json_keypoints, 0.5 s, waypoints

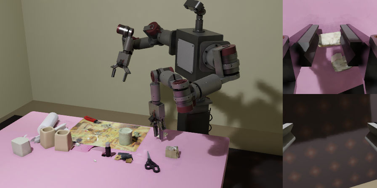R 312 -465 144, 30 1 -95, 65 -74 20, 82. L 290 232 30, -11 -4 -99, 32 -95 1, 27. Camera 946 1736 869, -33 -88 -34, -94 35 0
{"right": {"points": [276.5, -465.9, 258.4, 279.2, -427.8, 133.8, 345.1, -502.8, 153.9]}, "left": {"points": [302.5, 237.0, 148.7, 297.4, 209.6, 29.7, 282.3, 253.8, 29.3]}}

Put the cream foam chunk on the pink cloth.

{"right": {"points": [276.8, -466.0, 258.6, 279.5, -427.8, 134.0, 345.4, -502.8, 154.1]}, "left": {"points": [302.1, 235.6, 146.3, 298.7, 203.6, 27.1, 280.0, 258.2, 26.9]}}
